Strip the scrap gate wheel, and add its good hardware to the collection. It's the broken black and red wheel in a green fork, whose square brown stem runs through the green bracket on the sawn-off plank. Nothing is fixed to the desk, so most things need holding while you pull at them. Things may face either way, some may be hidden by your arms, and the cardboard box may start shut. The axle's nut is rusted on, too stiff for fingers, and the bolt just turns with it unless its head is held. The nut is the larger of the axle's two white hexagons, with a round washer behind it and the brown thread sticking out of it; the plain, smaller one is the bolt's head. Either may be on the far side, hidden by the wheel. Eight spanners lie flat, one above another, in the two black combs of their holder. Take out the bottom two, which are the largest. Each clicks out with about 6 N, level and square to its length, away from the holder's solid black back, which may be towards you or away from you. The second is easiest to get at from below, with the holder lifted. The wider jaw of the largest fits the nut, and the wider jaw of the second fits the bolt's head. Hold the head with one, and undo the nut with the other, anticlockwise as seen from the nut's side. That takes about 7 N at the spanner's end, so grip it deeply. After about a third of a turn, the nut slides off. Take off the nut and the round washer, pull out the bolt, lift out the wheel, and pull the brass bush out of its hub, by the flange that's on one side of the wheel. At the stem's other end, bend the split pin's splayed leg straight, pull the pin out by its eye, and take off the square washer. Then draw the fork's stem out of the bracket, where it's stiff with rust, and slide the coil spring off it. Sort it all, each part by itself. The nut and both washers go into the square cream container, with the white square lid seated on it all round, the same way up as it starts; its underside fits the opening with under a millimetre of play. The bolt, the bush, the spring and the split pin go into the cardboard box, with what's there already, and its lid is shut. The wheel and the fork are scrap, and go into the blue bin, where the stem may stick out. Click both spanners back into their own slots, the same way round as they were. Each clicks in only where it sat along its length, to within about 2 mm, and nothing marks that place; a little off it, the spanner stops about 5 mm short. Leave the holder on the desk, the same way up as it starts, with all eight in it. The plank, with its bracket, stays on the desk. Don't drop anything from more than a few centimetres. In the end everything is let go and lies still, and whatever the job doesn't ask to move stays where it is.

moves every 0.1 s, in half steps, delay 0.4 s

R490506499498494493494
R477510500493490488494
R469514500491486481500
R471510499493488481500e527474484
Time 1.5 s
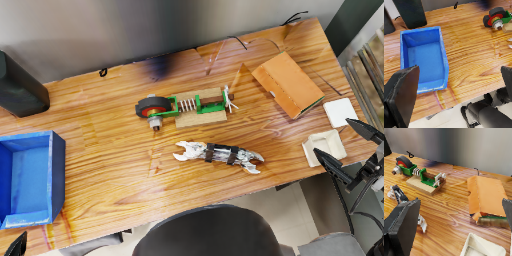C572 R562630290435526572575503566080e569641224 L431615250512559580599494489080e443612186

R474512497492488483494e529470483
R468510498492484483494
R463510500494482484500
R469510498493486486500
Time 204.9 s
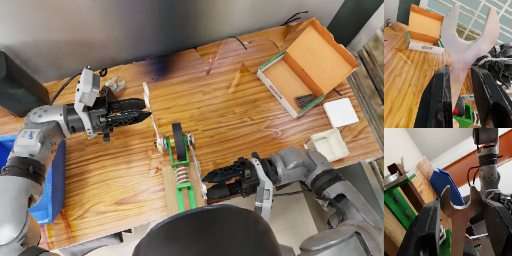C572 R506647266404494474493413548039e572638254 L482631303598506516517461410020e438611249

R501514496e496442553 L493510511497492505490
R501514496e487444555 L493510511495492505490
R503516495497504497490e477448554 L493510511495492505490
R505516495497504497490e467452553 L493510511495492505490
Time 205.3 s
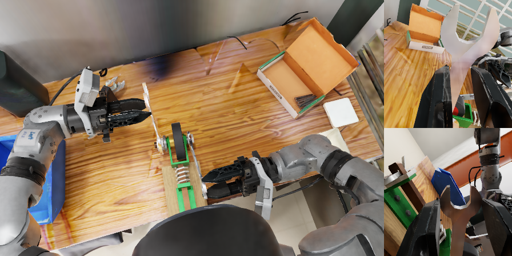C572 R506647266404495473491412548039e576627263 L482631303598507516518460410020e438611249

R507518496495504497490e460456549 L493510511497494505490
R507516496495504495490e452462547 L493510511497494505490
R507516498495506495490e442466545 L493510511497494505490
R509518496495504495490e437472541 L493510511495494505490
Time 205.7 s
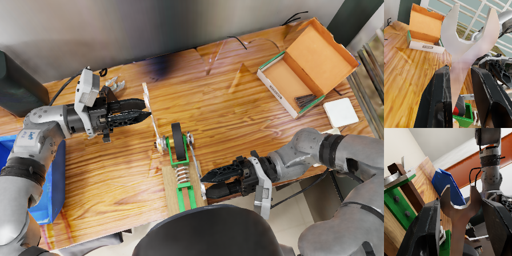C572 R506647266404496472491412547039e573617273 L482631304598507517518460410020e438611249

R509516498495504495490e431480535 L493510511495492505490
R511516499496504493490 L493510511495492505490
R512516501498504491490 L494510509495492505490
R510514501498504493490 L494510509495492505490
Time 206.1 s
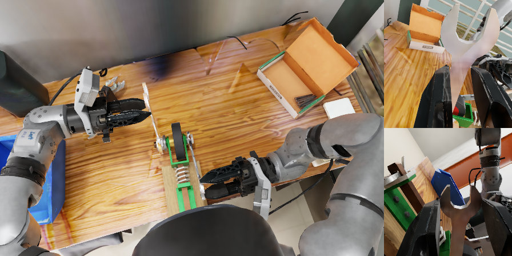C572 R505647266404495473492412547039e565610282 L482631304598507517518461410020e438611249

R510514501498502493490 L494510509495494505490
R508514500498500493490 L493510511495494505490
R508514500498500493490 L493510511495494505490
R509514498498500493490 L494510509495494505490
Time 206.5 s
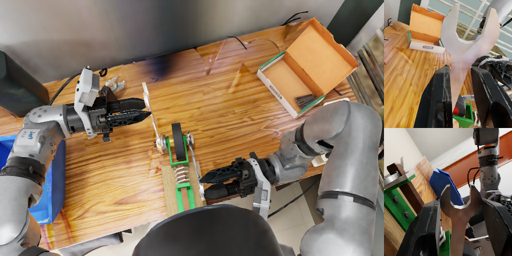C572 R505647266404493474493412547039e557607286 L482631304598507517518461410020e438611249

R509514498498500493490 L494510509497494505490
R509512498498500493490 L494510509497494505490
R508494508484500490490 L494510509495494505490
R506476518469500485490 L494510509495494505490
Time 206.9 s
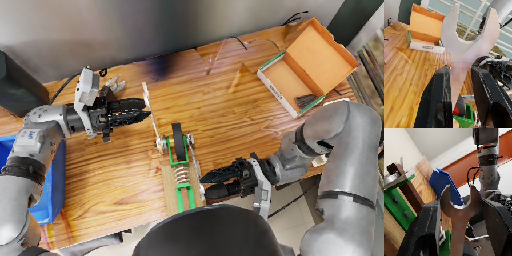C572 R505647266404493474494412548039e557607286 L482631304598507517518461410020e438611249

R504462530457500482490 L494510509497494505490
R503458534455500484490e509472498 L494508509497494503490
R505458536454502486490e513478497 L494508509497494503490
R500454537456502486490 L494508507497494503490
R501456513467500491490 L494508507497496503490
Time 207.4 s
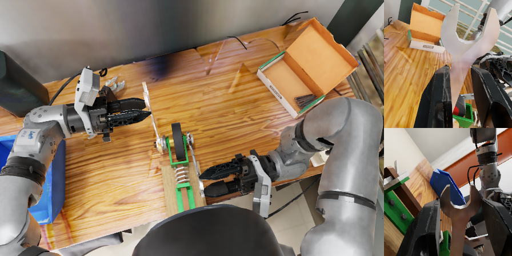C572 R505644268404495474490417555039e557605286 L482632304598507517519460410020e438611249

R507456489481502495490 L497506505
R507456481486506498490e540468482 L497506505
R505456481484506498490e543470478 L497506503
R492454514472510497490 L497506505
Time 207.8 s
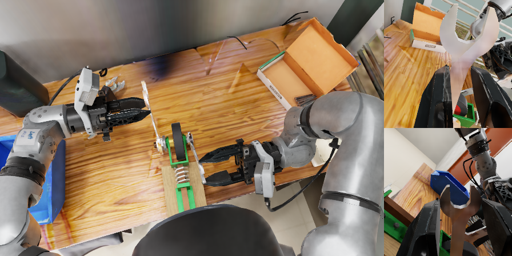C572 R505637273403497474482433573039e558600286 L481632304598508519520460411020e438611249

R482454535460510495490 L497504503
R485464550460512494490 L497506503
R492474552469510494490 L499506504
R493476548474508497490 L497504505
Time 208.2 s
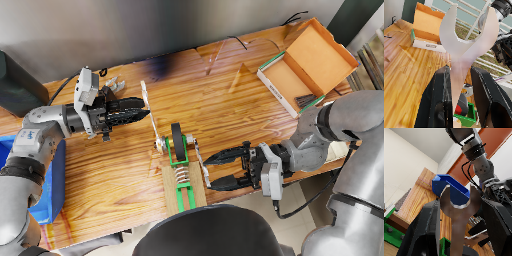C572 R507630270403499476482441579039e563595284 L481632305598508519521459411020e438611249

R493476548475508500490 L497506503
R494478540483508502490 L499506504
R495478542483508502490 L499504504
R494480540481506501490 L497506503
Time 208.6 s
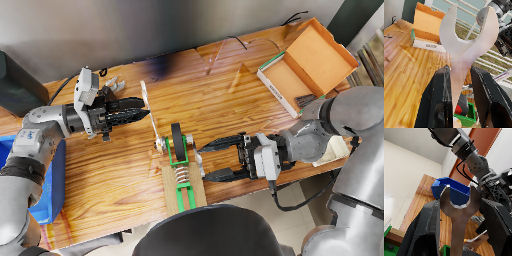C572 R504625275402499478480459589039e562593284 L481632305598508519521459411020e438611249

R493478548477508500490 L497506503
R493480548478508498490 L497506503
R496484538485508500490 L497506503
R494484540485508500490 L497506503
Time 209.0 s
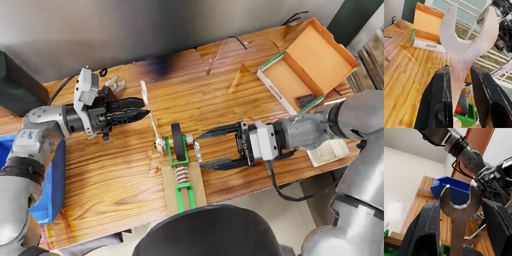C572 R503623280402500478480471593039e565594283 L481632305598508519521459411020e438611249

R494486540484504500490 L497506503
R492486545480506499490e512498493 L497506503
R491486547480506499490e515502490 L497506503
R491484535489504501490 L497506503
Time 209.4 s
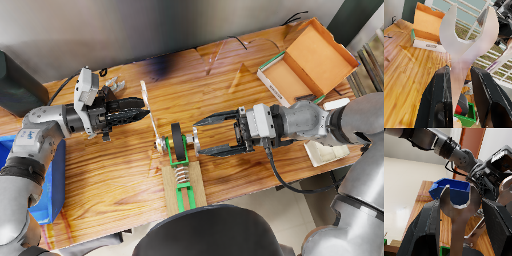C572 R503622285402499480481484597039e566593282 L481632305598508519521459411020e438611249

R488484536490502499490 L497506503
R491488541488504499490 L497506503
R491490547484506498490e504506499 L497504503
R490486547485506500490e504508499 L497506503
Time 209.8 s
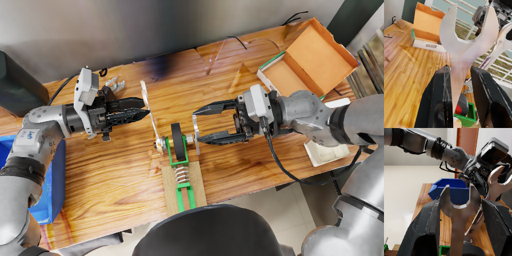C572 R502621291402499481481498598039e567593281 L481632305598508519521459411020e438611249

R492484539492506500490 L497506503
R490484539494504500490 L497506503
R493488535492504500490 L497506503
R492488539494506500490 L497506503
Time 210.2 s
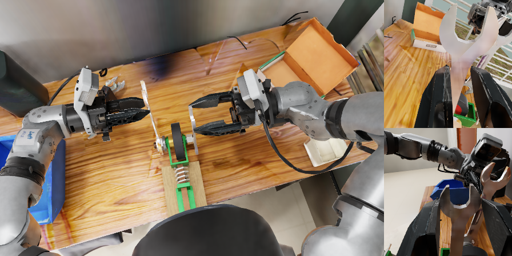C572 R501621295402499481481511598039e567594281 L481632305598508519521459411020e438611249

R490486537494506500490 L497506503
R492484537496506501490 L497506503
R493484533495504503490 L497506503
R492482531497504503490 L497506503
